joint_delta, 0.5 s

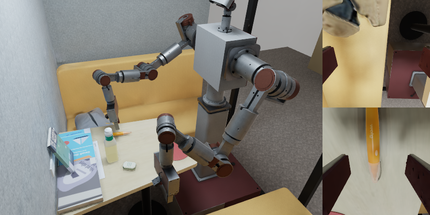R joints 156 -103 -94 -35 3 107 27, 568 -122 76, -11 5 -99, -21 -98 -3, 56. L joints -116 -87 103 -108 -11 132 -20, 473 435 117, 1 1 -100, 4 -100 -1, 84. Camera 698 1011 958, -28 -78 -56, -94 34 0

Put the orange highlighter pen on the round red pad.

R479496496562500423496488
